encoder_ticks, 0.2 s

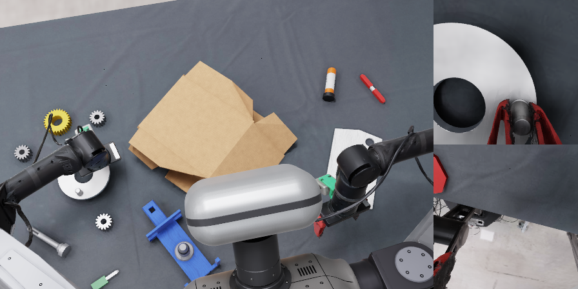R joints 25 119 -24 -2 -88 83, 154 -245 155, -29 5 -96, 21 -97 -11, 98. L joints -19 137 -77 34 74 -80, 468 282 35, 23 5 -97, 24 -97 0, 14. Camera -26 80 1287, 36 -8 -93, -22 -98 0
2332,3406,1771,2023,1051,2991,98,1832,3604,1169,2434,2886,1141,14

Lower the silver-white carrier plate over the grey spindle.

2332,3406,1771,2023,1051,2991,98,1798,3566,1239,2423,2893,1213,0
